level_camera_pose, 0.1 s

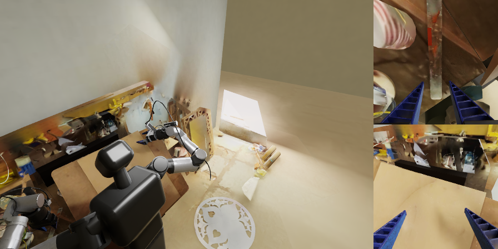R -350 806 1145, -94 27 20, 19 -4 98, 103. L -773 1051 596, -5 98 17, 97 0 26, 47. Camera 1082, 0 52 86, 100 0 0
R413702536406527520519496598103 L307763399495598517597500526047

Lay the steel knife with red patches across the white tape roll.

L307763399495598517597500526046
